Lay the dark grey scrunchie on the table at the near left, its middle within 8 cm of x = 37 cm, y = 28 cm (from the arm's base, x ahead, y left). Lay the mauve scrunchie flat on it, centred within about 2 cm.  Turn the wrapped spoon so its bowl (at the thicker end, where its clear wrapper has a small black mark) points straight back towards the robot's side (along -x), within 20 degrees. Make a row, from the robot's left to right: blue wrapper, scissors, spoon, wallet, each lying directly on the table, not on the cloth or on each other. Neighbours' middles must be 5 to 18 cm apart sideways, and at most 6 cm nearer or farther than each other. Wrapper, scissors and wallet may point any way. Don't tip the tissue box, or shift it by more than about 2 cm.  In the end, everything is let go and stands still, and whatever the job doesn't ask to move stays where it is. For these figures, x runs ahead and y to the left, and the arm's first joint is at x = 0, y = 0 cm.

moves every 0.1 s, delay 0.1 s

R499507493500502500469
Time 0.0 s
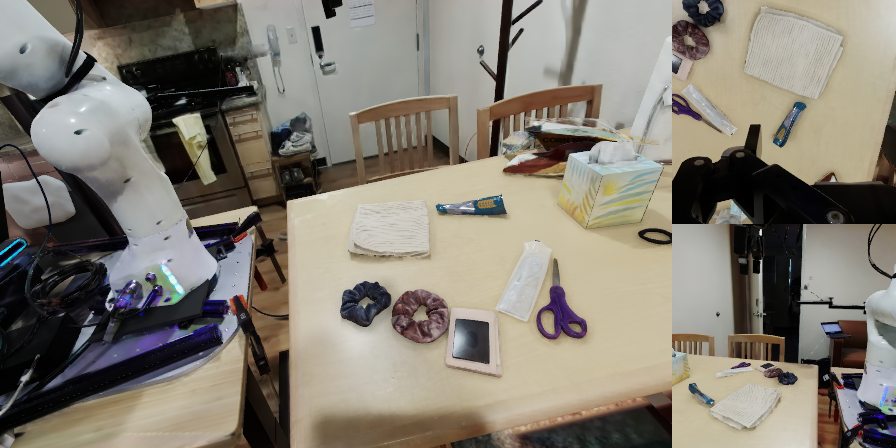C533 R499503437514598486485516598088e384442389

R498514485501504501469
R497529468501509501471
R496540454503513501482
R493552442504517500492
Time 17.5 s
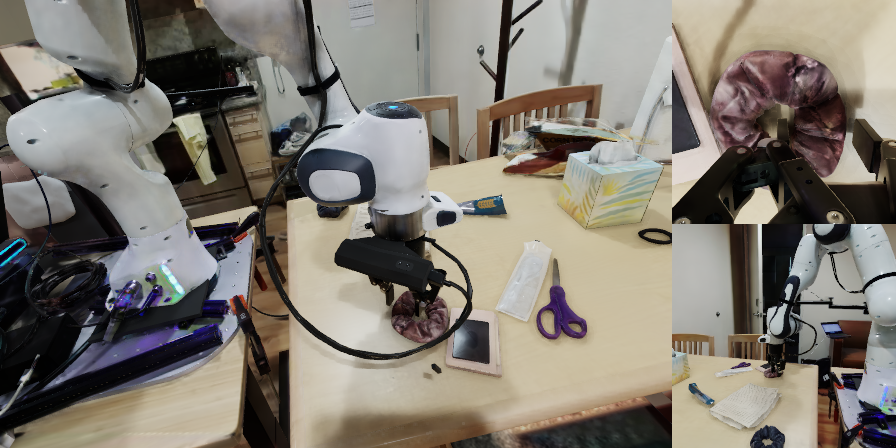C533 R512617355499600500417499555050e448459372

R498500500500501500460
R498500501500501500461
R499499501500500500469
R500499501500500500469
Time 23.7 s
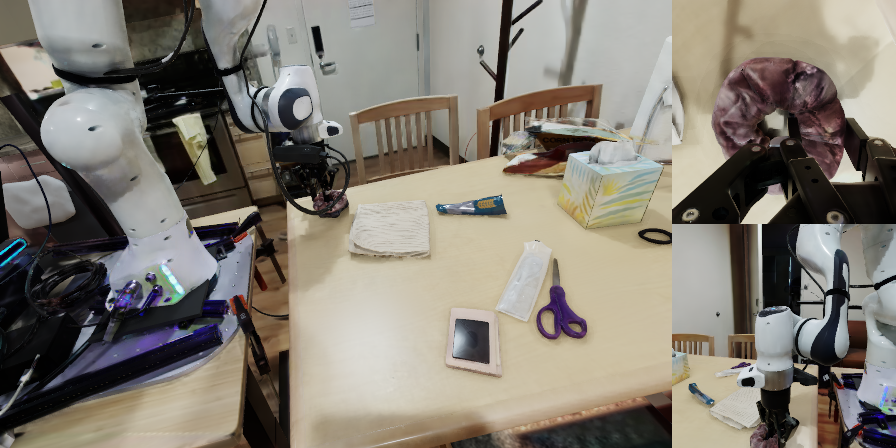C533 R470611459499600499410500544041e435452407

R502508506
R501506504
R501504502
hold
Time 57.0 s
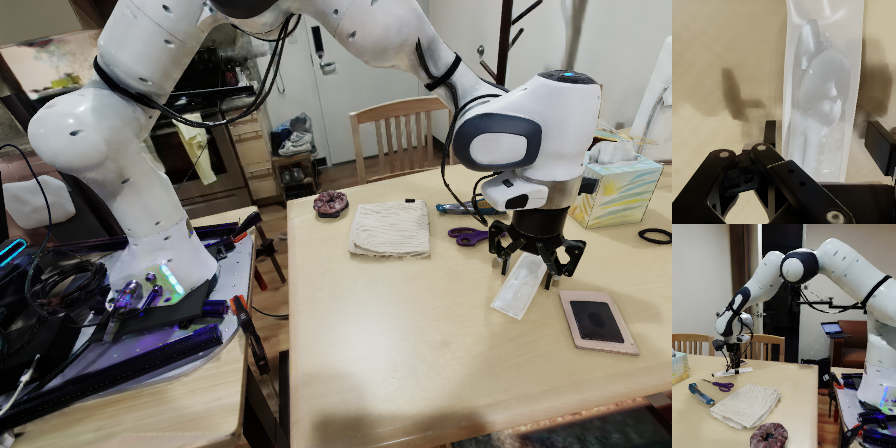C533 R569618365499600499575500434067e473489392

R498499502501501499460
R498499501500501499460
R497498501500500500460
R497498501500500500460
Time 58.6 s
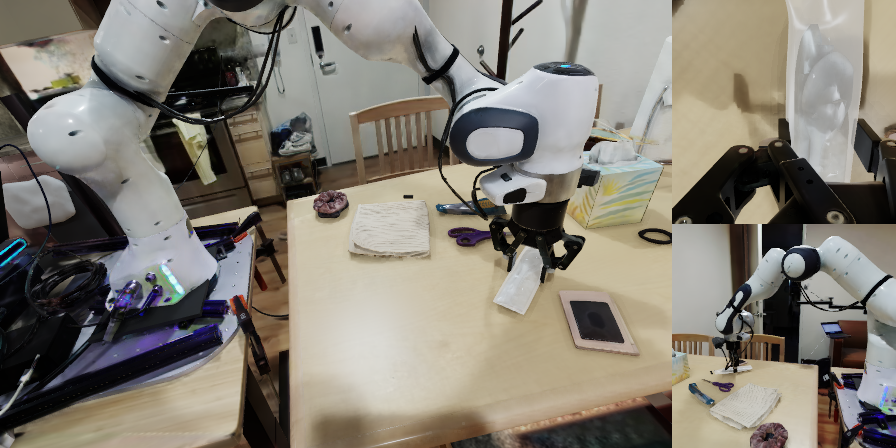C533 R570614366502600501574499433050e472485392

R493463497499499503490
R492475496498499504490
R491487495498499504490
R492496495498500504490
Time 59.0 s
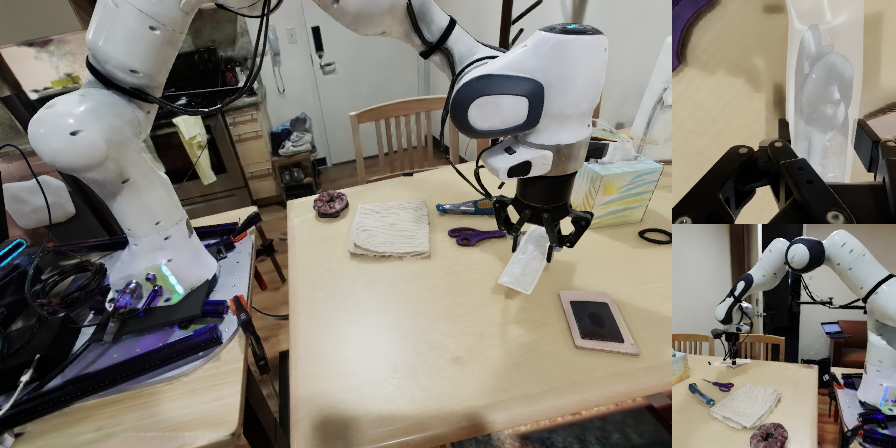C533 R571603367503600502574499433050e468480391

R492501495497500504490
R493501495497500504490
R495500495497499503490
R497499495498499503490
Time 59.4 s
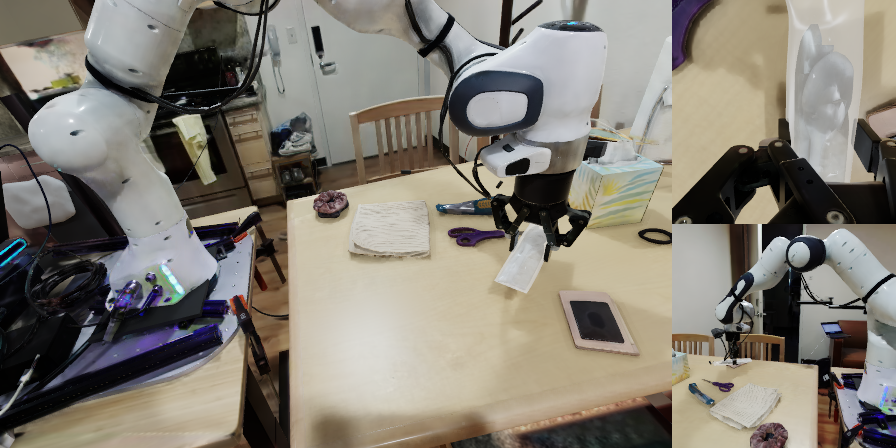C533 R569604366502600501574500433050e468479392

R499500496
R500500497
R503500499
R504500500
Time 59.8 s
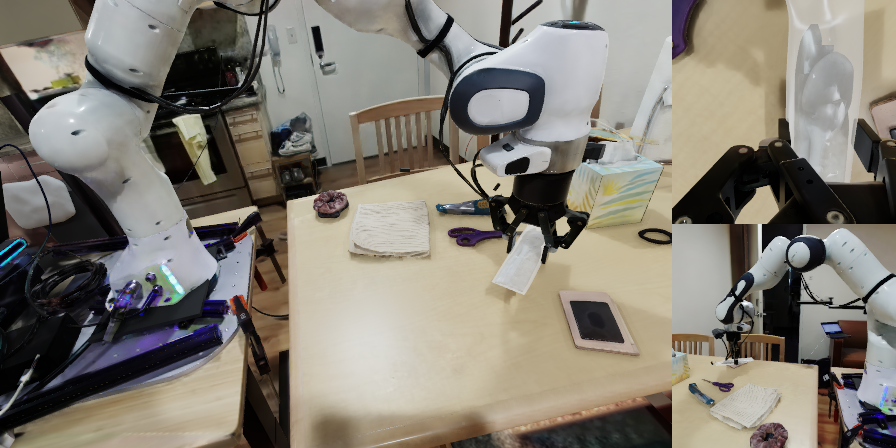C533 R568603365500600500575500433050e468479392

R504500500
R503501500
R502502500
R501503499
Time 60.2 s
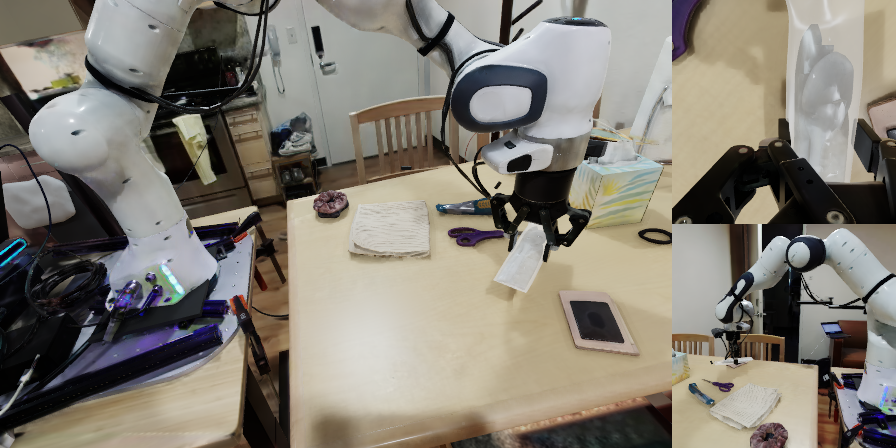C533 R569603366500600500575500434050e468479392

R501503499
R501503499
R501502499
R501500499
R501500500
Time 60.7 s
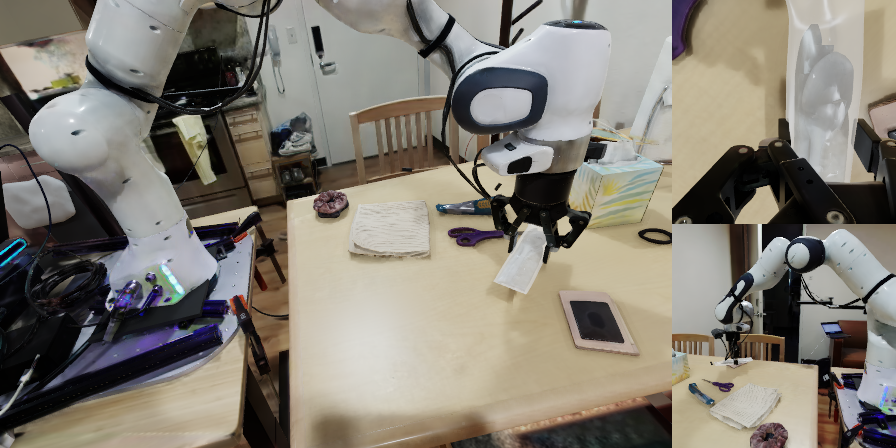C533 R569604366499600500575500434050e468480392

R503499502500485499490
R504500504500469499490
R506500506501455499490
R507500508502448499490
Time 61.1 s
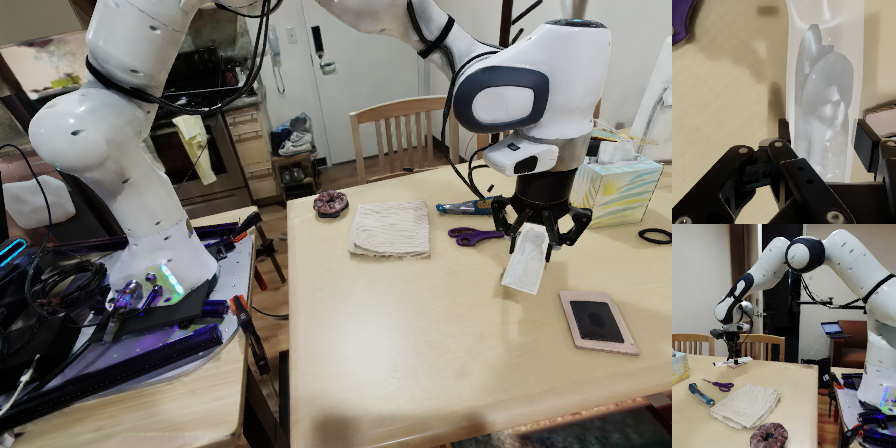C533 R569603366499600498584500446050e468480392

R507500507502445499490
R507500507502444499490
R507500508502444499490
R508500509502443499490
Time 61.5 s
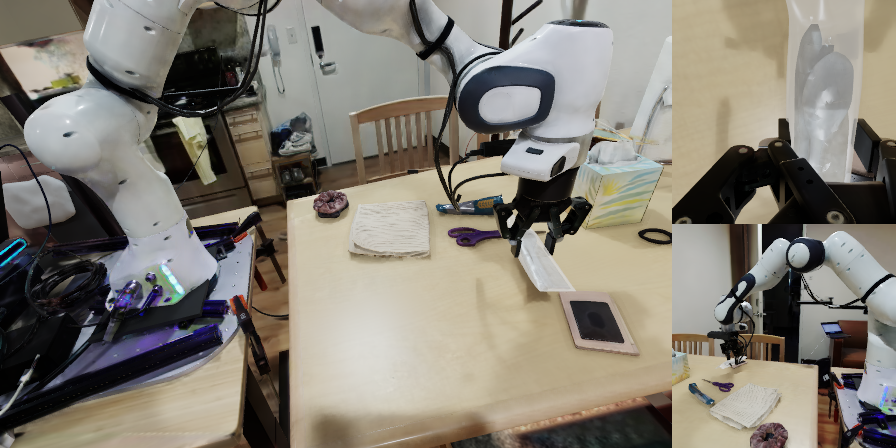C533 R571604367499600499600501497050e469480388

R508500509502443499490
R508500509502443500490
R508501509502443500490
R508501510502442500490
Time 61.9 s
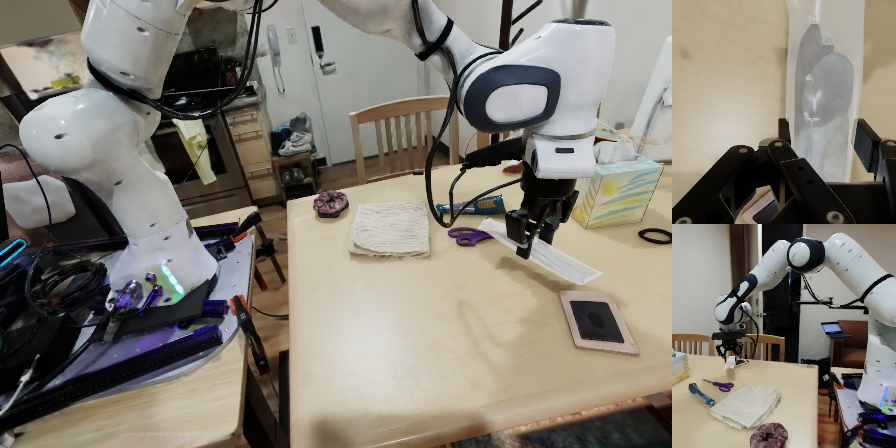C533 R573604369500600499583501556050e469481384

R507502510502442500490
R507502510502442500490
R507502510502443500490
R507502510502443500490
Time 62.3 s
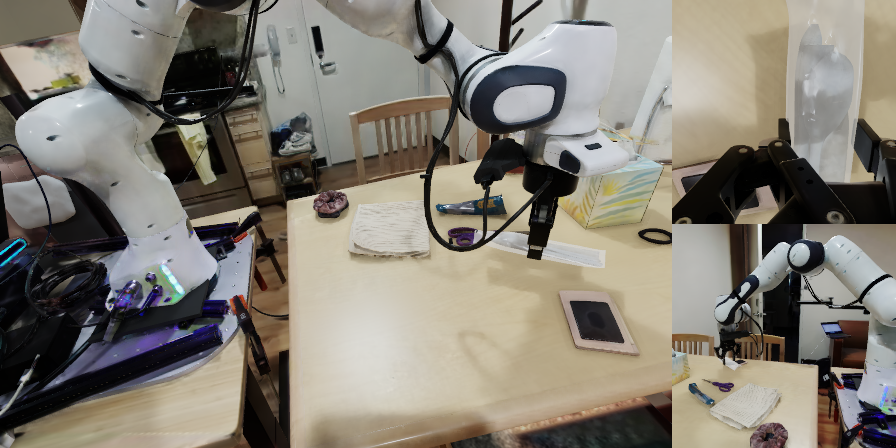C533 R574604370500600499546501589050e470482381

R507505511502447500490
R508508512502451500490
R507518510501466500490
R505526509501479500490
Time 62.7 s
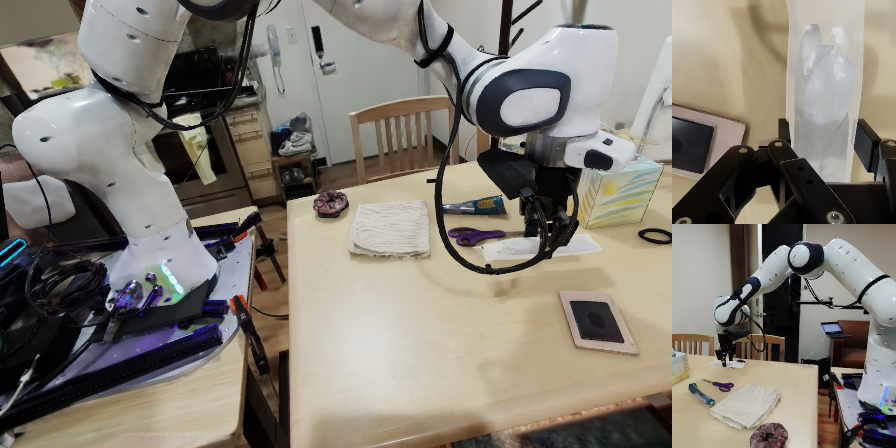C533 R576606371499600499498501600050e471484378

R505528507501488500490
R506526507502492499490
R508520507502494498490
R509515507502495497490
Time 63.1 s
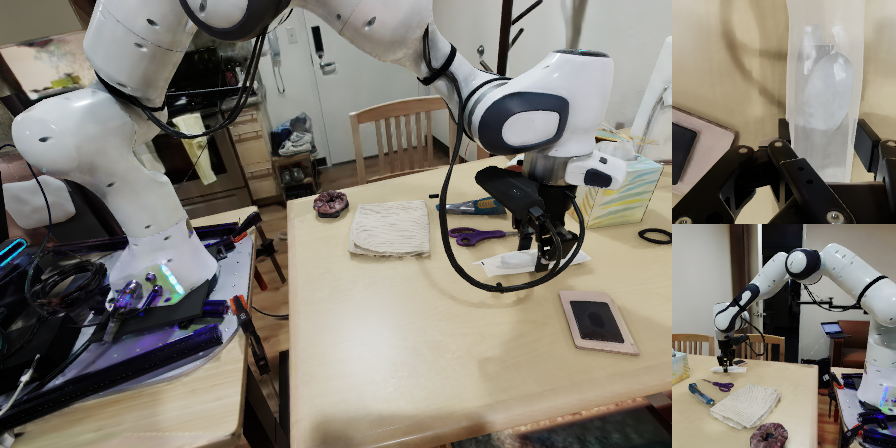C533 R575614372497600499488501599050e473489377

R509509507501496496490
R508506507501496496490
R507503507501496497490
R507502507501496497490
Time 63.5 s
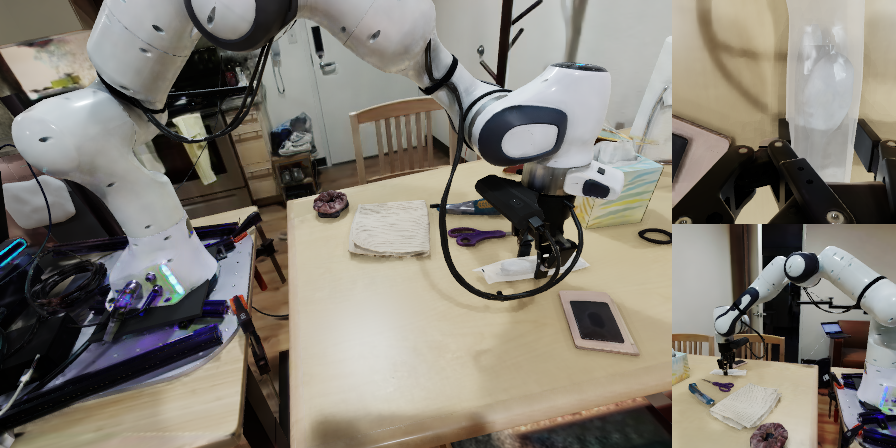C533 R575618372497600499488501599050e474492377

R506501507501496497490
R506501507501496497490
R506501507501496497490
R506501507501496497490
R504501506501496498522
R501501504501497498522
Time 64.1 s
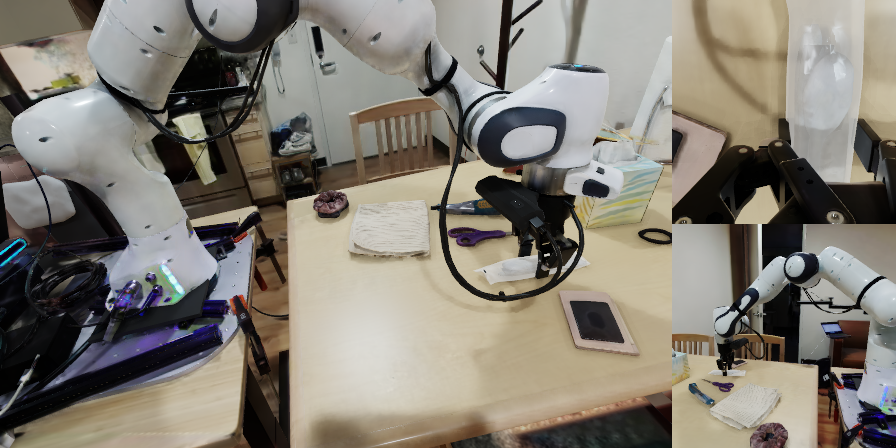C533 R576618373499600499486500599050e474492377

R500500502501498499522
R499500500501499500516
R497499499501500500506
R498499499
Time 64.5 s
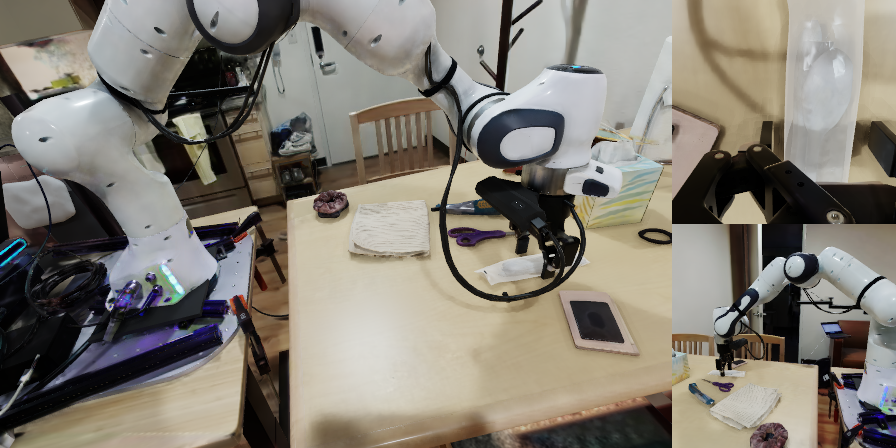C533 R577618373500600500484500599072e474492377

R498499500
R497499501
R497500501
R498499501
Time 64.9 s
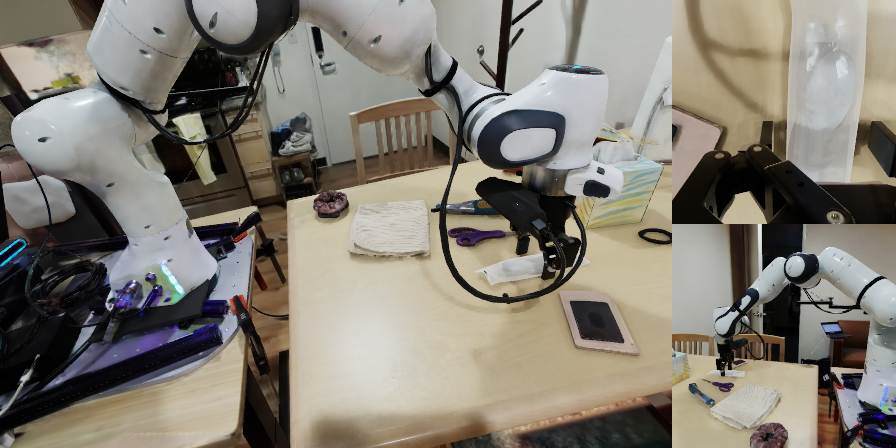C533 R577618373500600500484500599072e474492377

R498499501
R499498500
R499498500
R499498500
R499498500
R499489500
R499480500
R497460501
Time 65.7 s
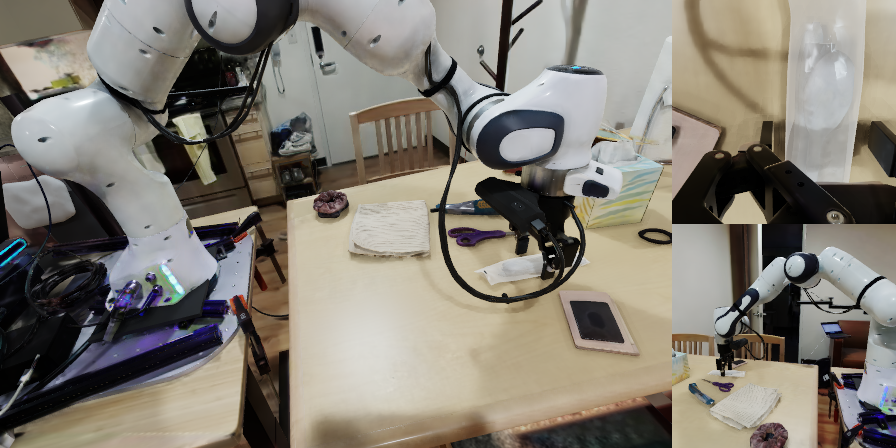C533 R577618373500600500484500599072e474491377

R495444502
R486427505500500502516
R478416508500499503516
R467413513500499503514
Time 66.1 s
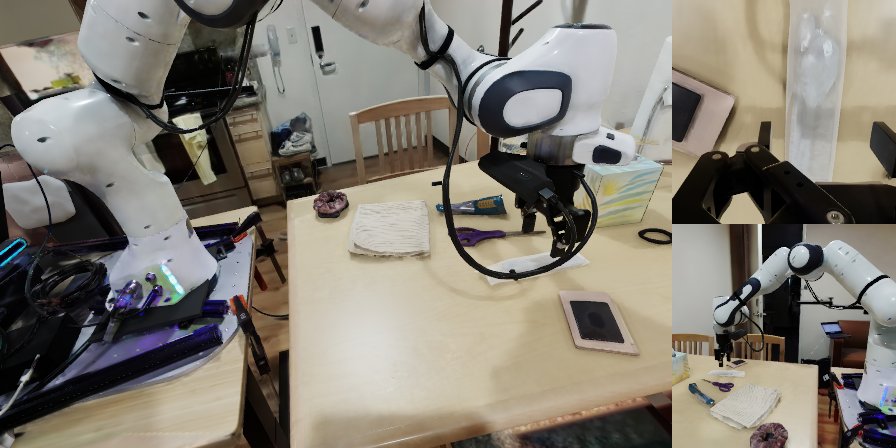C533 R578599374502600500484501599084e468481377

R458414517501499503500
R450418520501500503500
R445421522501500503500
R446429521501501503500
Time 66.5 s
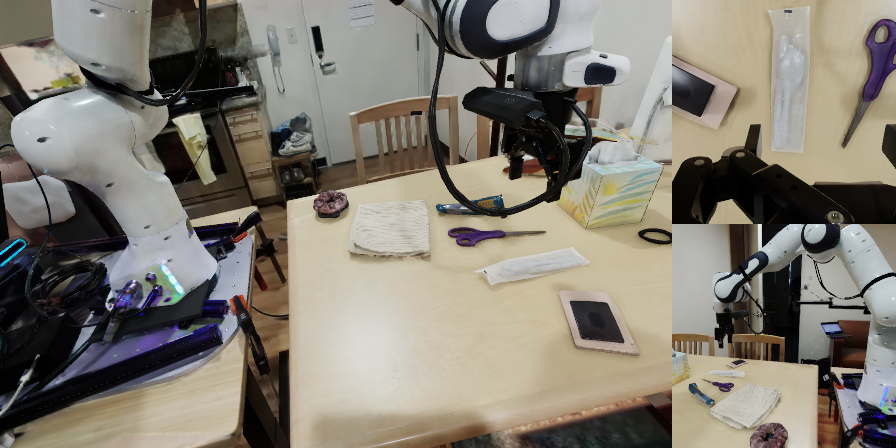C533 R569573379502600499481501598088e456465380

R449435520501501503500
R459451515501501503500
R468464512501502503500
R479481508502502502500
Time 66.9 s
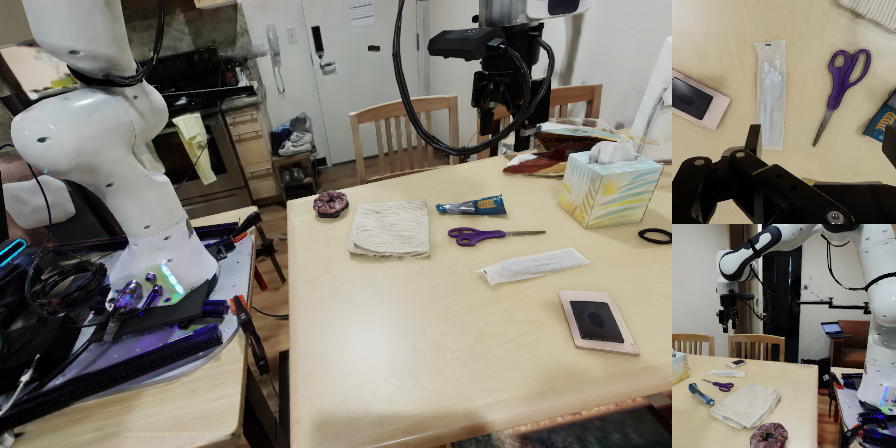C533 R558556383502600499480502598088e443454382

R487493505502502502500
R492499504502502502500
R495501503502502502500
R497499503502502502500
